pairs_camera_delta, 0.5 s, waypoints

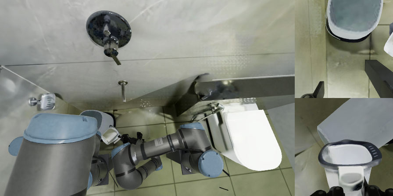R -236 339 1049, -92 -19 35, 3 85 53, 26. L -519 298 774, -6 35 93, 99 -8 9, 87. Camera 1457, 6 -35 -94

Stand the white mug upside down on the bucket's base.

R: position x=-70 y=-80 z=-40 rotation rx=-19.6 ry=-28.3 rz=+16.0 grip=-26 | L: position x=+0 y=+0 z=+0 grip=+1
